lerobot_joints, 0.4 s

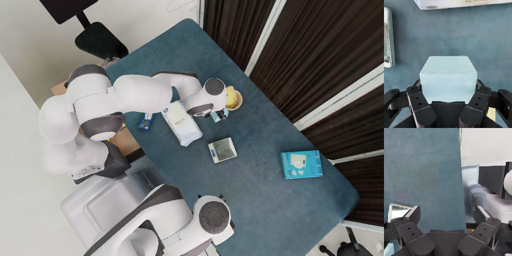R joints 0 -42 -1 -155 1 113 46, 323 -251 315, -1 2 -100, -100 3 1, 85. L joints -23 31 8 -111 -5 151 128, 639 80 95, 16 -1 -99, 10 99 0, 66. Camera 311 -193 1189, 15 24 -96, 84 -54 0
{"right_j1.pos": 0.0, "right_j2.pos": -41.7, "right_j3.pos": -1.0, "right_j4.pos": -154.8, "right_j5.pos": 0.6, "right_j6.pos": 112.6, "right_j7.pos": 45.5, "right_grip.pos": 100, "left_j1.pos": -23.1, "left_j2.pos": 30.7, "left_j3.pos": 8.1, "left_j4.pos": -111.4, "left_j5.pos": -4.8, "left_j6.pos": 151.1, "left_j7.pos": 128.3, "left_grip.pos": 78}

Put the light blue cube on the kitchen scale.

{"right_j1.pos": 0.0, "right_j2.pos": -41.7, "right_j3.pos": -1.0, "right_j4.pos": -154.8, "right_j5.pos": 0.6, "right_j6.pos": 112.6, "right_j7.pos": 45.5, "right_grip.pos": 100, "left_j1.pos": -25.8, "left_j2.pos": 30.3, "left_j3.pos": 7.7, "left_j4.pos": -112.4, "left_j5.pos": -4.0, "left_j6.pos": 152.0, "left_j7.pos": 126.2, "left_grip.pos": 31}
